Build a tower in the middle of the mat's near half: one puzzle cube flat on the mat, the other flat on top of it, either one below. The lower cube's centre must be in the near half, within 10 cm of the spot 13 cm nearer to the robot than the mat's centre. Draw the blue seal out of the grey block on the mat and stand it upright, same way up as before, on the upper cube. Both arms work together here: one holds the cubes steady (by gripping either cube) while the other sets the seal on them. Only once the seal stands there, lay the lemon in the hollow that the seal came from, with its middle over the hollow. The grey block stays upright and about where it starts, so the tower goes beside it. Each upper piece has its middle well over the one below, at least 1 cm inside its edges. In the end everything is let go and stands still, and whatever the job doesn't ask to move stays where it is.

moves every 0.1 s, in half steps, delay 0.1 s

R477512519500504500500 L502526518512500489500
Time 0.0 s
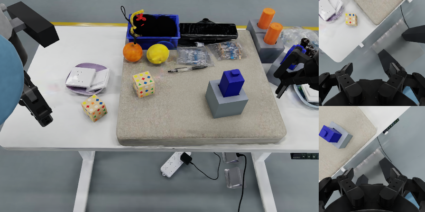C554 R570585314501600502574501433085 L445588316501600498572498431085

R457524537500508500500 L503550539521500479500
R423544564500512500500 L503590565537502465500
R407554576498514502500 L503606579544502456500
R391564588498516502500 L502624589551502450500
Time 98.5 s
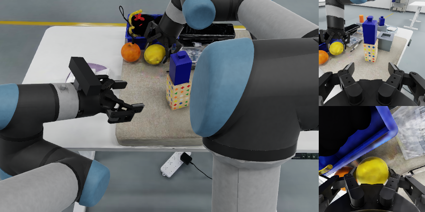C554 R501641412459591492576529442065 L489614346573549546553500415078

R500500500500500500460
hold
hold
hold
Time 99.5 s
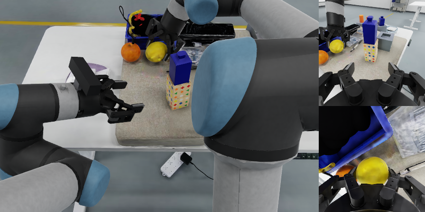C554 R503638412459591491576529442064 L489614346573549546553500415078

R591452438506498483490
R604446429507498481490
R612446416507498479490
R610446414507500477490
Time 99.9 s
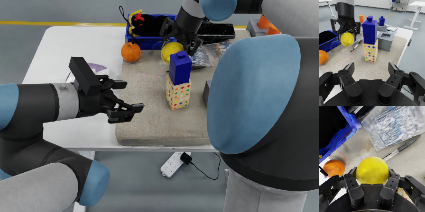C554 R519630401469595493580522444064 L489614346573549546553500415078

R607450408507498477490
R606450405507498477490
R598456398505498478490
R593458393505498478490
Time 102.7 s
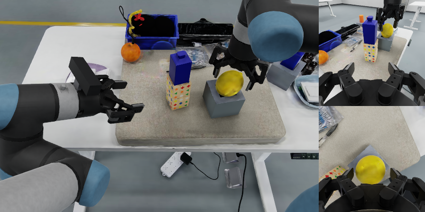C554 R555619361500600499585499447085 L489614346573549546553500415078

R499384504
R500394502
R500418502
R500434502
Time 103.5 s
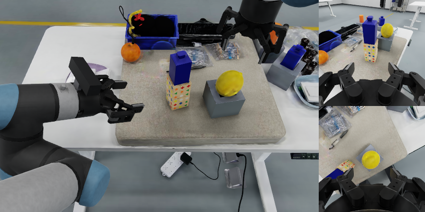C554 R555596361500600499585499447085 L489614346573549546553500415078

R500492500
R500496502
hold
hold
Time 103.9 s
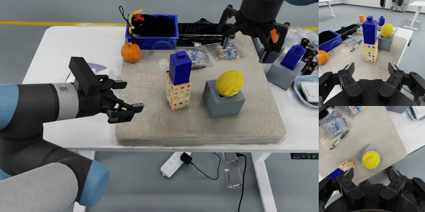C554 R555595362500600500585500447085 L489614346573549546553500415078

hold
hold
hold
hold
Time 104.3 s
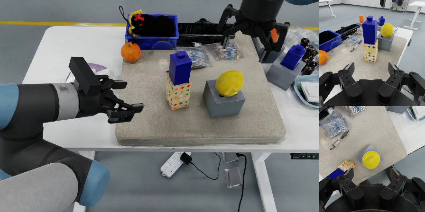C554 R555594362500600500585500447085 L489614346573549546553500415078

hold
hold
hold
hold
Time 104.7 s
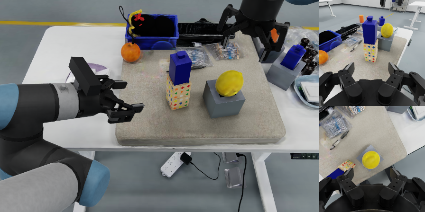C554 R555594362500600500585500447085 L489614346573549546553500415078

hold
hold
hold
hold
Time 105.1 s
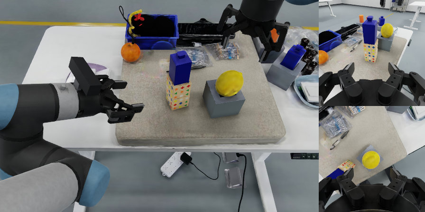C554 R555594362500600500585500447085 L489614346573549546553500415078

done
